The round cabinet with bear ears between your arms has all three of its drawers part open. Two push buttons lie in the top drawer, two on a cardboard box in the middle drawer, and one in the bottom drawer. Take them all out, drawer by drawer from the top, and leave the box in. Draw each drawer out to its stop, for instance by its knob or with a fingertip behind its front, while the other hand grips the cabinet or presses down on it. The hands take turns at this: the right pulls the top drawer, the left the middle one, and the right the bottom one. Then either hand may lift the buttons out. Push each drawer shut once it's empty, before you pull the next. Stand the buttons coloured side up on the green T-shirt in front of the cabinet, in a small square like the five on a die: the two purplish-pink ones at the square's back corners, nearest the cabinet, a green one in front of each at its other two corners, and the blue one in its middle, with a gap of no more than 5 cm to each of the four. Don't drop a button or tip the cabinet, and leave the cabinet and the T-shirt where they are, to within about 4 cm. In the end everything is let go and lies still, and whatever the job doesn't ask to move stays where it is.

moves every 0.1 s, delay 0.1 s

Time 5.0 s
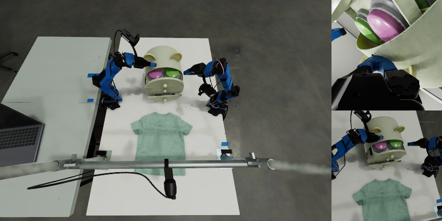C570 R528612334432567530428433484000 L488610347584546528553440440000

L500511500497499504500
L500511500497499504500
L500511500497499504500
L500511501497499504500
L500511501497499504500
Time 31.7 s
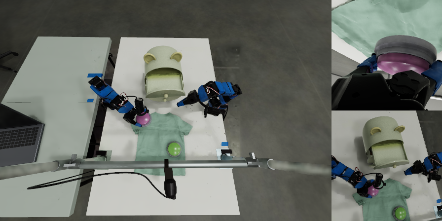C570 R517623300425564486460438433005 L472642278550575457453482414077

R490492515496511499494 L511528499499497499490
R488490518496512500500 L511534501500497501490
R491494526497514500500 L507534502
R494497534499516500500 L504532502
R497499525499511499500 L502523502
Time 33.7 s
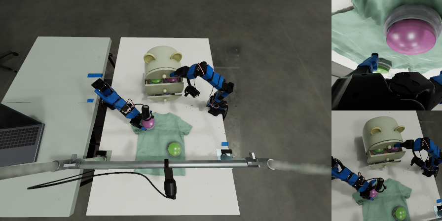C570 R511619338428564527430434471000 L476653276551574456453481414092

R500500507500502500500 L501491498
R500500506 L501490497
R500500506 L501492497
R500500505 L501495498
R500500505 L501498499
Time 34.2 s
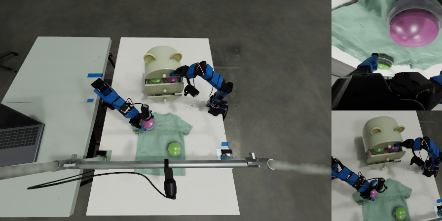C570 R511619338429564528430435472000 L476650275551574456453481414092

R500500505 L501498499
R500501505 L501497499
R500500505 L501498500
R501500505
R500500505 L501498499
R500500505 L501498499
R500500505 L501498499
R500501505
R501501505
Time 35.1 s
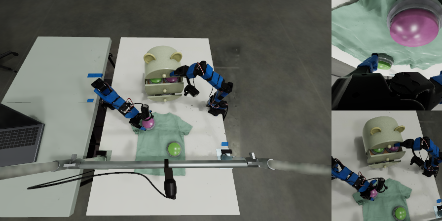C570 R511619338429565527430435472000 L476650275551574456453481414092

R501501505
R501501505
R501501505
R501501505
R500501505
R503496495500499501500 L498490512498493503485
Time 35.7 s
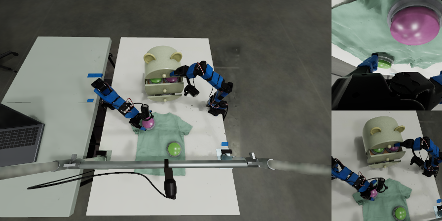C570 R511619338429565527430435472000 L476649275552573455452481414092

R505492486500495501500 L495481523496486506485
R504493488501496501500 L498484516496490503490
R504494485501495501500 L499485518496489503484
R506493478501492501500 L496482525495485506485
R505483484501494503500 L497476529494481505476
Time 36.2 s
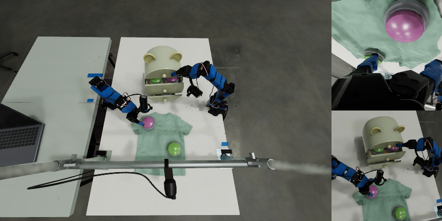C570 R514616334425562525434432468000 L473641284552576461472472408066

R503476495502498505500 L498476527494482505484
R502473499503500508500 L498477525494482504478
R503477500502500507500 L498478525494481504485
R503484507502503506500 L500480525494481504481
R502491515502506505500 L502481524494481503488
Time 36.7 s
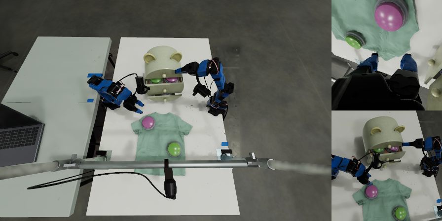C570 R516604332419552526442427464000 L471630296555578471505463407035

R503494519502507504500 L502484524494481502484
R504492519502508505500 L501486524494481502490
R496497519502507504500 L501490524495481503488
R489504519501505502500 L502492523494481502492
R487509519500505500500 L502494523494481501491
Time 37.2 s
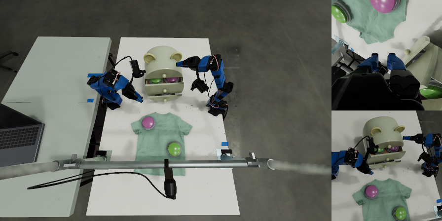C570 R516604341421549536440425471000 L472623308560578482535454418015

R488508519501505501500 L502496523494480502495
R491509513500503500500 L502498524495480502500
R494512507 L503500524495481501500
R495514504499500497500 L504502523495481501500
R497514502499500497500 L505503523494480501500
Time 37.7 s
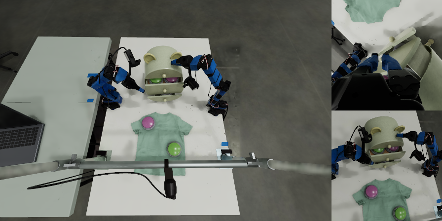C570 R511610347424551539437426474000 L473621319564577494559447439010

R498509501 L506503523495482501500
R499509501499500498500 L506503520496485500500
R500508500 L505502516496487499500
R499507501 L503502509498492500500
R499508501 L503503508498494501491
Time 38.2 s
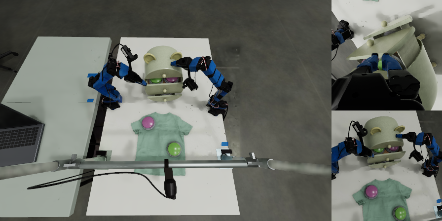C570 R512610347422549540439425473000 L474622327564577504570443457010

R499509500499500497500 L503502509498493500491
R499510500499500496500 L503502510498492500500
R499511501498500496500 L504502510498493500500
R499512501498500496500 L504502510498493500500
R499512500498500496500 L503502510498493500500
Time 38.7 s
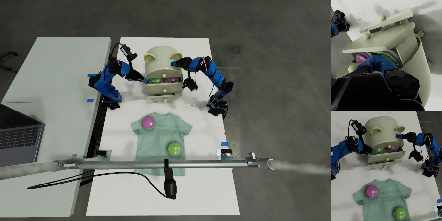C570 R512610347422548540440425473000 L475622330564577508574442466000

R499512500498500496500 L502502507499495500500
R498511501498500496500 L502502504499497501500
R498511501498500496500 L501502503
R499511501498500496500 L501502503
R499511500498500496500 L501502502
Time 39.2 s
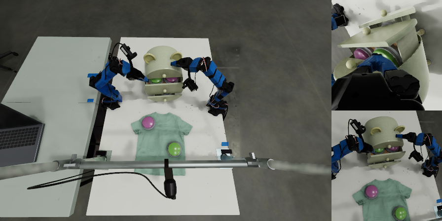C570 R512610347421547540441424473000 L476622331564576509574441469000

R498511501498500496500 L501502502
R498511501498500495500 L501502502
R498511500498500495500 L500502502
R499511501498500495500 L500502502
R499511501498500495500 L501502502
R498511500498500495500 L501502502
R498511501498500496500 L500502502
R499511501498500495500 L500501502
R498511500498500495500
R498511500498500495500
R499511501498500495500 L500502501
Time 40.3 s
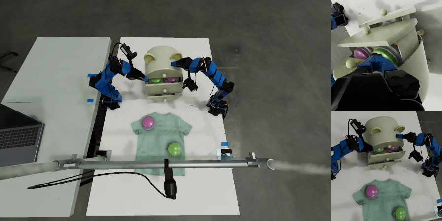C570 R512610347421547541441424473000 L476622331564576509575441469000

R499511501498500496500 L500502501
R498511501498500496500
R498511501498500495500
R498511500498500495500 L503511504500498500500
R499511500498500496500 L506520507
R499511501498500495500 L505522500500501501500
R498511501498500495500 L504516492500504500500
R498511501498500495500 L503508479500510499500
